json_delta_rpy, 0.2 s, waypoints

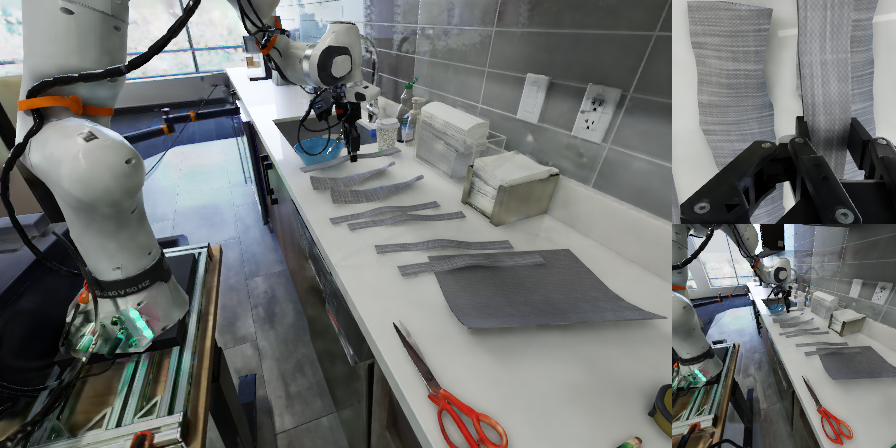R 519 377 101, 6 3 -100, 5 100 4, 33. Camera 275 -537 475, 16 82 -55, 97 -22 -4

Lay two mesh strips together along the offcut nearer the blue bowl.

{"arm": {"position": {"x": 7.2, "y": 21.6, "z": -29.7}, "rotation": {"roll": -2.3, "pitch": -0.4, "yaw": -0.8}, "grip": 0.00}}
